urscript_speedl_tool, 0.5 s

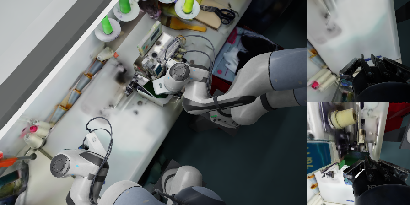R 82 945 258, -3 100 6, 86 6 -51, 9. L -289 944 -72, 1 100 0, 57 0 -82, 32. Camera 1098, 0 98 21, 100 0 0

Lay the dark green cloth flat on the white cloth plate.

speedl(in_tool([0.002, 0.002, 0.004, -0.02, 0.00, 0.00]), a=5) # right
rq_move(255) # right
speedl(in_tool([0.000, 0.000, 0.000, 0.00, 0.00, 0.00]), a=5) # left
rq_move(161) # left
